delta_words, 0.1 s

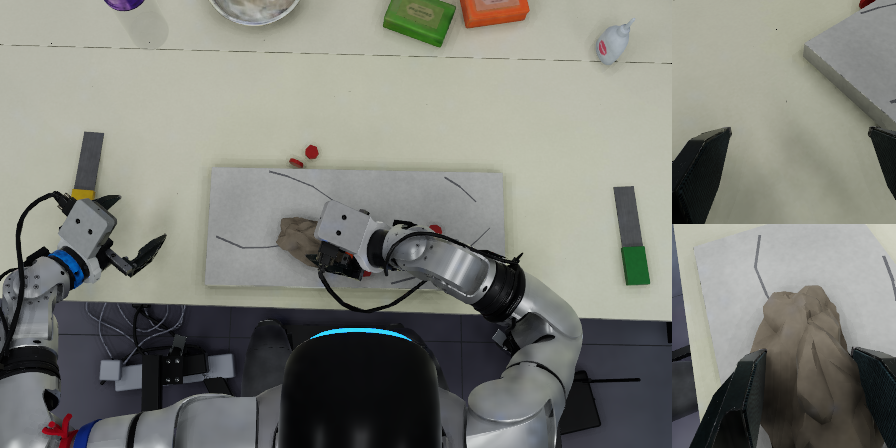R -22 866 156, -74 63 24, 33 3 94, 50. L -268 853 178, 52 56 64, 77 0 -64, 80. Camera 921, 0 98 20, 100 0 0

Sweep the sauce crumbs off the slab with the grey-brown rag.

R right 17 up 6 near 29 tipaway 1 cw 2 close 40 L right 0 open 1
